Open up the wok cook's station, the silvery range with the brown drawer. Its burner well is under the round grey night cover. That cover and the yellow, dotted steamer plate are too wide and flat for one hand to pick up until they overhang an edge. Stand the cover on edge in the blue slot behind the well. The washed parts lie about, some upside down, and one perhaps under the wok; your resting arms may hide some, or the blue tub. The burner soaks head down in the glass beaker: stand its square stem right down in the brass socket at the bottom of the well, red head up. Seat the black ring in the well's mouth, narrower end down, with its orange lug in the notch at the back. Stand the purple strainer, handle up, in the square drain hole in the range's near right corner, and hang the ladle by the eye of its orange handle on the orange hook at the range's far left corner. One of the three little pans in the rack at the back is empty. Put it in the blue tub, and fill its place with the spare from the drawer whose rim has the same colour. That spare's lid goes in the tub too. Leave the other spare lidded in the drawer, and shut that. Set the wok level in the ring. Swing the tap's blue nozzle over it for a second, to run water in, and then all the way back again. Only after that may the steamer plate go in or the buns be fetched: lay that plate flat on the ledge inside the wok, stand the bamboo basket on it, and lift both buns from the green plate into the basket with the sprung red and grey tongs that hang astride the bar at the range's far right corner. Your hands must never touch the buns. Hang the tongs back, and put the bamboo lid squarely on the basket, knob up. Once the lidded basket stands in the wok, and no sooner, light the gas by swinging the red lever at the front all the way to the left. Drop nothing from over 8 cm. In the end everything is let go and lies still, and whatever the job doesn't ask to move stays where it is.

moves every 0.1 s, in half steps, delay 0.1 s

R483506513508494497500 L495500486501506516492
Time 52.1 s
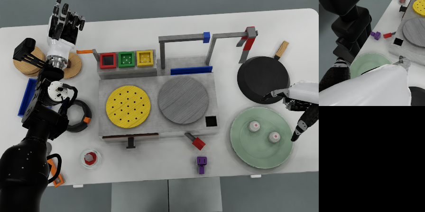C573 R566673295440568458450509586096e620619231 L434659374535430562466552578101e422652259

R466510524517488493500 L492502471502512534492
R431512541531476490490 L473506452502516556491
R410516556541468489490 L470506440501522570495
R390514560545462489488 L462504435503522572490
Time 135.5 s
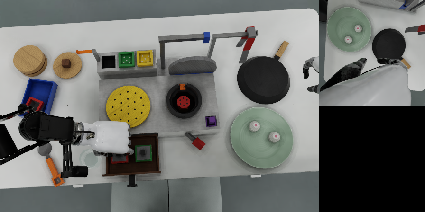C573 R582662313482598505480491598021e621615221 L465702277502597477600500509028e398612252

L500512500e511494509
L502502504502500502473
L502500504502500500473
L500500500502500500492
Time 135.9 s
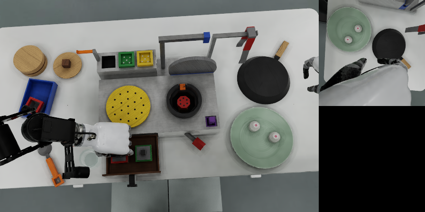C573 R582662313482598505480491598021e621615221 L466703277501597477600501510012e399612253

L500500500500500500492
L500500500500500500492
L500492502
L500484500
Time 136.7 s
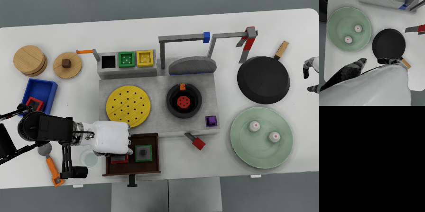C573 R582662313482598505480491598021e621615221 L465699276501597477600501509012e398609252

L502490502
L502496502e506490502
Le506490502
hold
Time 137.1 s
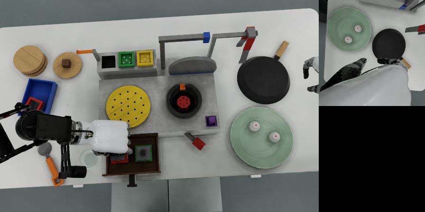C573 R582662313482598505480491598021e621615221 L465697276501597477600501510012e398608252

hold
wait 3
L491488507502482498492
L483478515504466498492
L462472531504444498492
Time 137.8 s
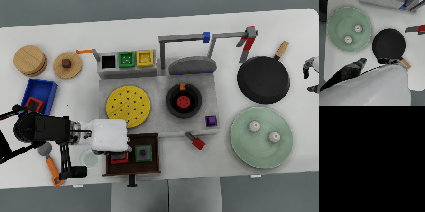C573 R582662313482598505480491598021e621615221 L464695278505598479598500521012e395606248

L449468545504430496492
L434476552504424496492
L428486555502424498492
L420496559498422500492
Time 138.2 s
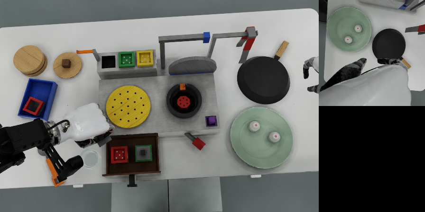C573 R582662313482598505480491598021e621615221 L452690289516598487573497569012e389604237

L414502560496424500492
L407508564494424500492
L403512567494422500492
L403516569494422500492
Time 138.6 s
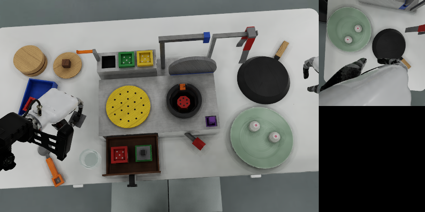C573 R582662313482598505480491598021e621615221 L433691303522597495523500597012e387605235

L407520570492424499492
L411524574494426500492
L412526580498426500492
L421528575502434500492
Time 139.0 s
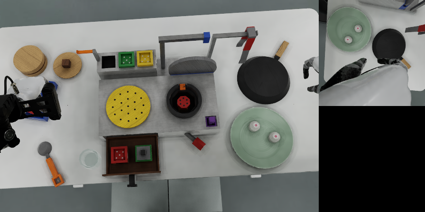C573 R582662313482598505480491598021e621615221 L413695319523597505466503594012e390608242

L431528569504444502492
L453534545502466502492
L470540524502484502492
L483546507500494500492e520512525
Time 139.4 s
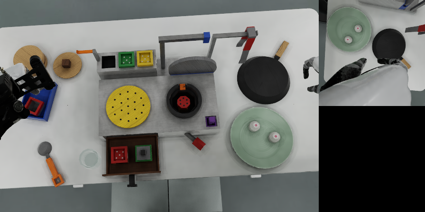C573 R582662313482598505480491598021e621615221 L402701330519597514442500581012e396614250

L492548499e520510523
L500536502
L502532500
L500526496
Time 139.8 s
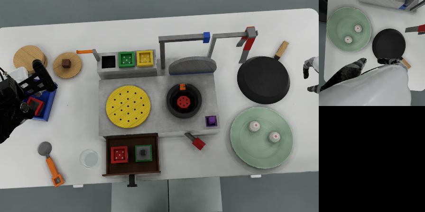C573 R582662313482598505480491598021e621615221 L401708330519597514441500581012e398616254

L500516498
L500508498500500500517e511494509
L500504498500500500517e509492509
L502496504500500500512
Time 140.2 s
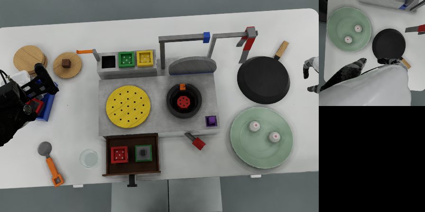C573 R582662313482598505480491598021e621615221 L400711329519597513441501581018e400617255

L504498502
hold
hold
hold
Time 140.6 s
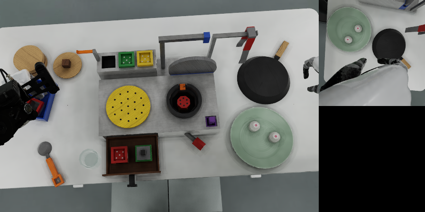C573 R582662313482598505480491598021e621615221 L401710330520597514441501581018e400617255

hold
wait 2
L498488500
L496476498
L494462494502504502500
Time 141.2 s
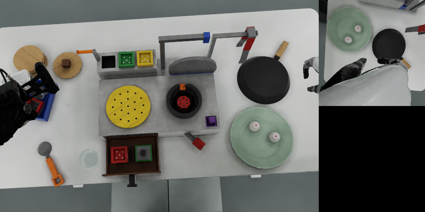C573 R582662313482598505480491598021e621615221 L401709329520597513441501581018e399615254

L495456490502508504500
L514460473501528508500e491448479
L533464458501550514500e490444473
L564468448505566514508
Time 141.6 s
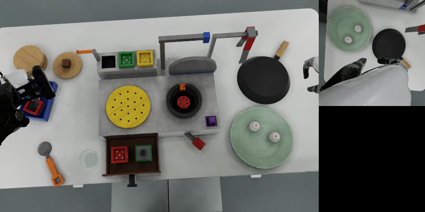C573 R582662313482598505480491598021e621615221 L404702323515598509460498592018e397607250

L580472443509572513508
L593480432509576509511
L599480435510576507509
L599482433510574505512
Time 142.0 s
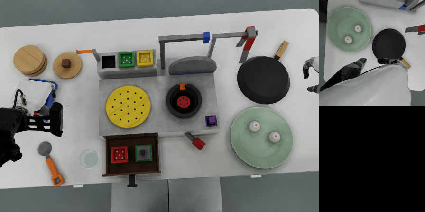C573 R582662313482598505480491598021e621615221 L423698311512599508516490598028e394601244

L599482433510574505509
L593486428510574505512
L591488426510576505510
L582496423509576509513
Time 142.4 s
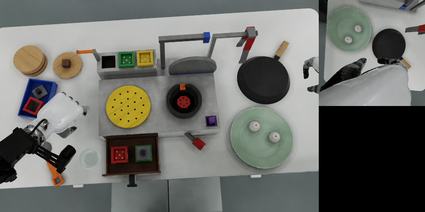C573 R582662313482598505480491598021e621615221 L441695297513599509561485578039e393598241

L576500423509578511511
L565504428507576515512e507502513
L557508436507574517509e511504517
L550512447509570519507
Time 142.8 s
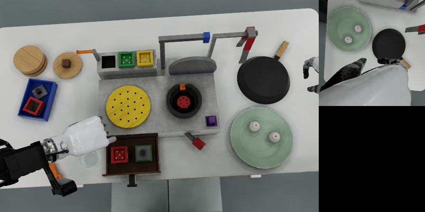C573 R582662313482598505480491598021e621615221 L458695280508599509596490525052e397597245

L547516453509570521505
L538512473507552517500
L527508486507534513500
L512504495504516506500
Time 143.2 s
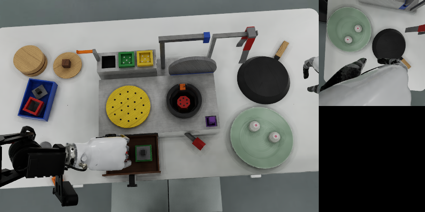C573 R582662313482598505480491598021e621615221 L465698274500599513599502487054e402596251

L506500498
hold
hold
hold
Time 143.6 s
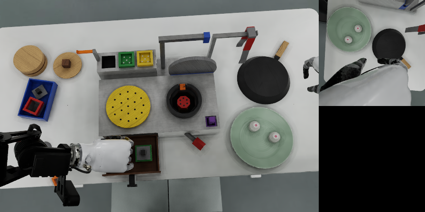C573 R582662313482598505480491598021e621615221 L466698273499599513599503485054e404596252

L500508498502502500500
L500516496502504500500
L501526492498506500500
L501532490498508500500
L501532492
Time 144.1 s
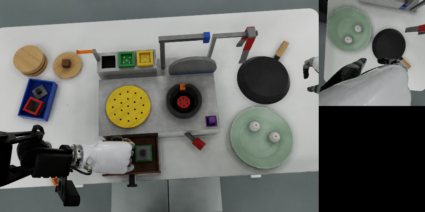C573 R582662313482598505480491598021e621615221 L466702273500599514598503481054e405599254

L500528494
L500520498
L500512498
L500506498500500498460
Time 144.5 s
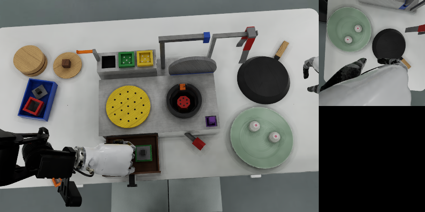C573 R582662313482598505480491598022e621615221 L466706272500599513598503480054e406602256

L500502498500500498460
L500500500500500500467
L508496497500500498484
L504494496
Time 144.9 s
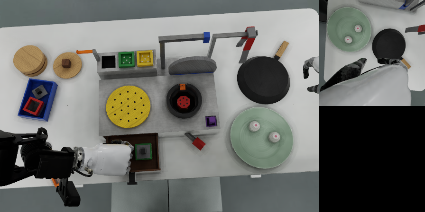C573 R582662313482598505480491598022e621615221 L464707273499599514598504481000e405602256

L507494492
L505494492
L502496496
L498486500e493494491
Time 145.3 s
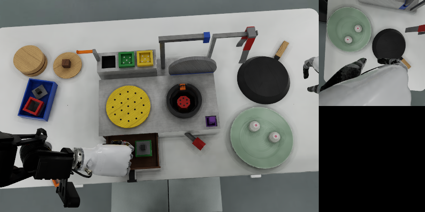C573 R582662313482598505480491598022e621615221 L465706272500599514598503480000e404601255

L498476500e489486485
L500462504
L500454502
L500460504
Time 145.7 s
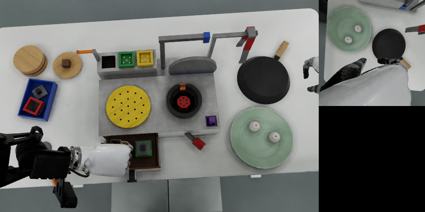C573 R582662313482598505480491598022e621615221 L465700271500599513598502480000e403598253

L500472504
L498488502
L498496500
hold
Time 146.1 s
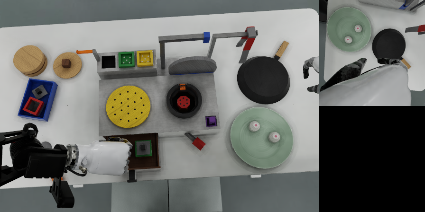C573 R582662313482598505480491598022e621615221 L465696272500599514598502480000e402595250

hold
L488498501500500500514
L480498503500500500513
L468494506500500500522
L460492505500500500517
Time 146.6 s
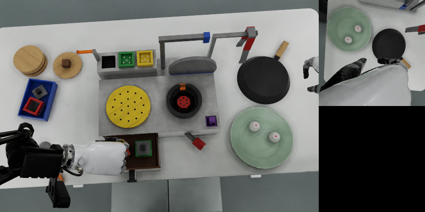C573 R582662313482598505480491598022e621615221 L462695272500599513598502480011e401594248

L453492507500498500525
L453492507500498500519e465510461
L453492509502498500524e463514461
L455494507502496498518
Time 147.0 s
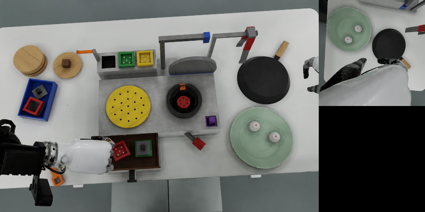C573 R582662313482598505480491598022e621615221 L452694273500599513598503479042e395595242

L468494504500498498515
L478496502500498500509
L490498503500498500505
L496500502
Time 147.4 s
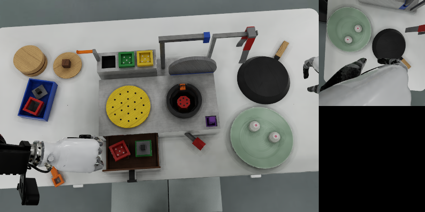C573 R582662313482598505480491598022e621615221 L447693273501599513598502480054e392596238

hold
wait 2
L524506506498484502496
L547512511496468504500
L575516511492456503500
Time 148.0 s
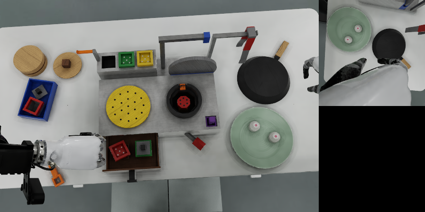C573 R582662313482598505480491598022e621615221 L451694275498599512600503493054e394596241

L587522514490446505500
L574520507492458505500
L552516498494476504500
L526508498498490502500
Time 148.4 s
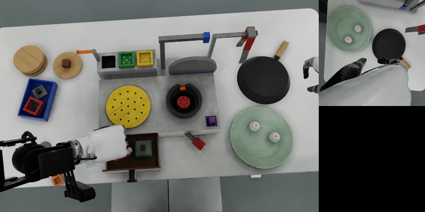C573 R582662313482598505480491598022e621615221 L464697279492600506597506524054e400596249

L508504497
hold
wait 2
L502510498
L502518498
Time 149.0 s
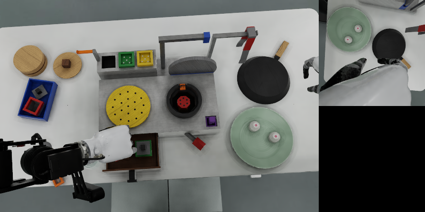C573 R582662313482598505480491598022e621615221 L466698278492600505596507526054e403598252

L500528496
L500532496
L500532496
L500528498
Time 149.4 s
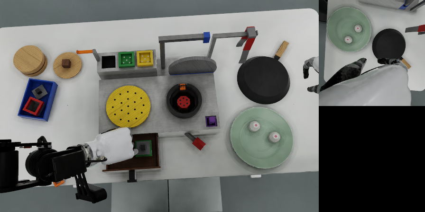C573 R582662313482598505480491598022e621615221 L467703278492600505596507526054e404601254

L500518498
L500512498
L500506500500498500460
L500502500500498500460
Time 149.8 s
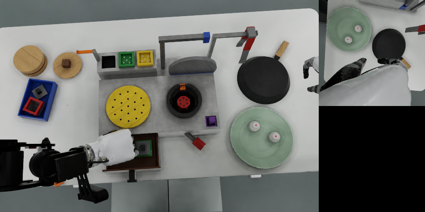C573 R582662313482598505480491598022e621615221 L467706278492600505596507526046e405603256

L500500498500500500460
L500500500500500500460
L500500500500500500460
L500490500
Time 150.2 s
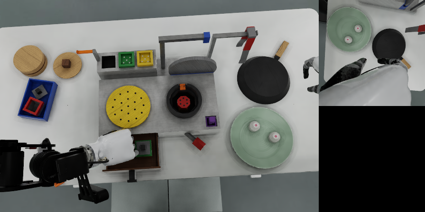C573 R582662313482598505480491598022e621615221 L467706278492600505596507527046e405603256

L500478500
L500460502
L500450504
L502458506
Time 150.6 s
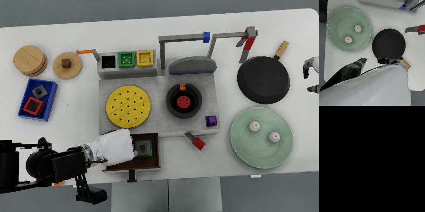C573 R582662313482598505480491598022e621615221 L466700277491600504596507526046e403599253

L502470506
L502484504
L502492504
hold
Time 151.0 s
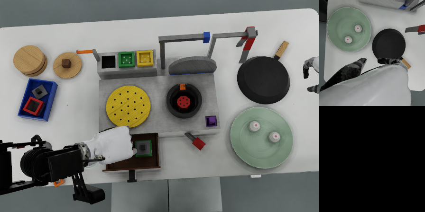C573 R582662313482598505480491598022e621615221 L466697277492600505596507527046e402596251

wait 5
L504480504496484500490
L507462511492470497490
L509450543498456500490
L505448569504444506490
